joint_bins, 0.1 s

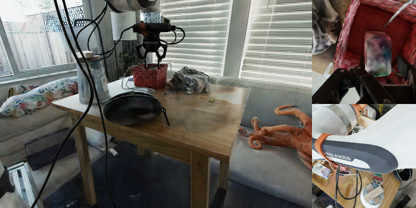R joints 12 19 3 -94 -1 114 -26, 634 166 84, 0 0 -100, -66 75 0, 54. Camera 97 -441 231, 62 68 -38, 73 -68 -2

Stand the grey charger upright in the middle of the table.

128 129 128 127 128 130 128 161
